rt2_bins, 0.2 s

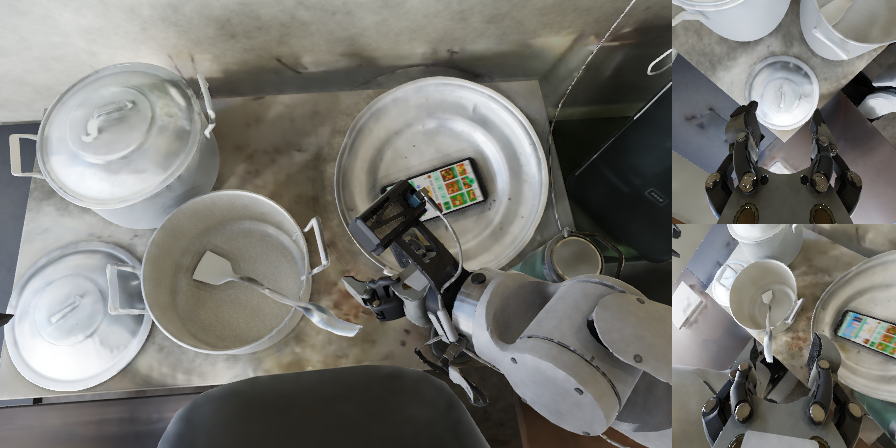R 311 -64 324, 47 57 -67, 63 -75 -19, 70. L 316 444 239, 33 -35 -88, -72 -69 0, 67. Camera 190 -16 837, 32 -2 -95, -7 -100 0

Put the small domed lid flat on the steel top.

0 128 129 128 128 128 128 107 127 129 134 126 125 130 107
